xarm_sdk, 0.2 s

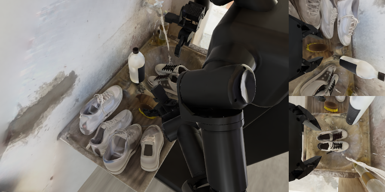R 250 -240 162, 0 0 -100, 0 -100 0, 102. L 240 100 61, 68 -15 -72, -16 -99 5, 77. Camera 5 483 887, 30 -43 -85, -82 -57 0
right.set_servo_cartesian([249.8, -240.5, 161.8, 179.9, 0.2, -0.1])
right.set_gripper_position(844)
left.set_servo_cartesian([240.4, 100.4, 61.5, 176.4, -43.8, -6.9])
left.set_gripper_position(638)

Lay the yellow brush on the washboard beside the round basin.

right.set_servo_cartesian([249.7, -240.3, 161.8, 179.8, 0.1, -0.2])
right.set_gripper_position(850)
left.set_servo_cartesian([246.5, 108.3, 100.6, 177.8, -48.0, -8.0])
left.set_gripper_position(848)
